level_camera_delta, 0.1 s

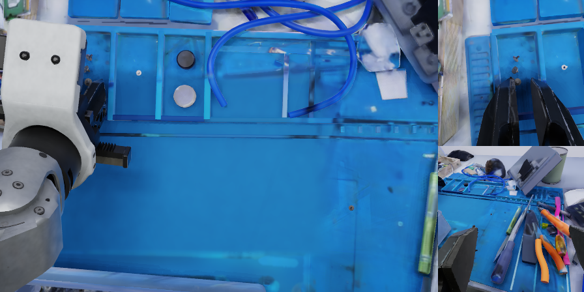R 208 363 -190, -24 28 93, 97 4 24, 80. L -118 483 56, 7 82 57, 99 -1 -12, 13. Camera 497, -2 100 1, 100 2 0

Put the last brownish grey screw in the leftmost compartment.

L500489498500500500499
